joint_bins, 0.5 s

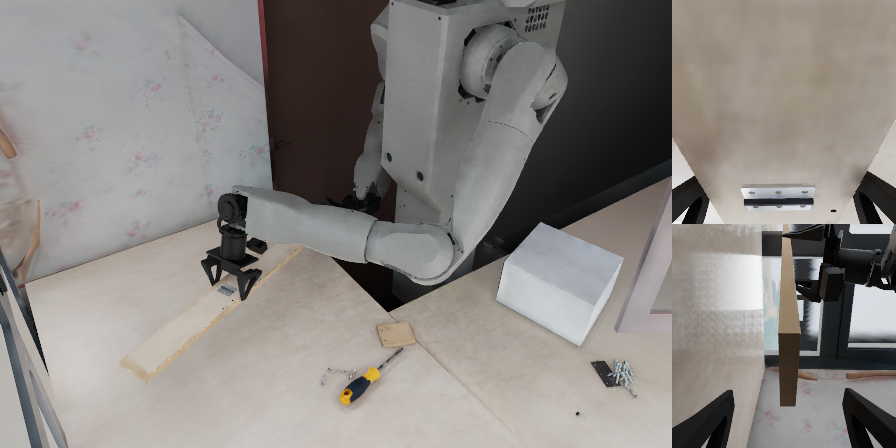R joints 39 -36 27 116 68 -29 -28, 313 -161 96, 99 15 0, 0 0 100, 67. L joints 46 15 -65 -81 -60 -11 88, 606 -51 101, 25 11 -96, -40 92 0, 84. Camera 953 914 969, -46 -68 -56, -83 56 0

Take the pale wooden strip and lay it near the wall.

118 130 131 125 128 127 136 142 128 128 128 128 128 128 128 185
